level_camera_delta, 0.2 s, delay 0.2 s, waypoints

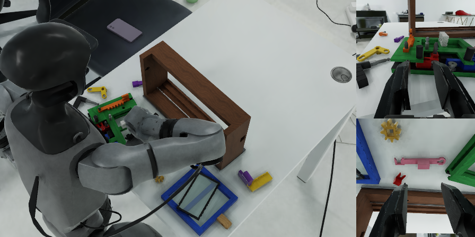R -51 981 561, 20 96 20, -74 1 67, 41. L -261 1017 641, 84 -2 54, 54 0 -84, 28. Camera 1054, 0 84 55, 100 0 0

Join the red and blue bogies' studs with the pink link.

R502505506482501518501 L500500500500500499501
